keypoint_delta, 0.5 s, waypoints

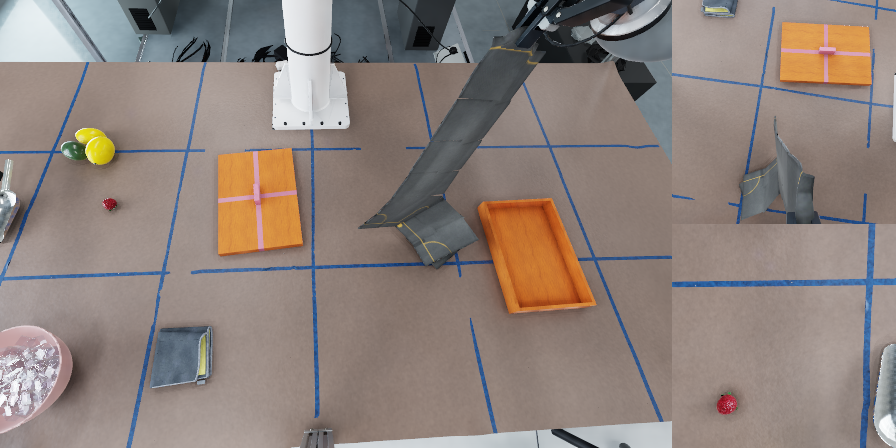R -736 606 371, 12 99 6, -99 12 -3, 88. L 244 237 374, -21 98 1, -18 -5 98, 12. Camera 825, 4 91 42, 100 -4 0

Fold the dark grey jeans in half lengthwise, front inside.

R500500500 L504567594503500496498499518
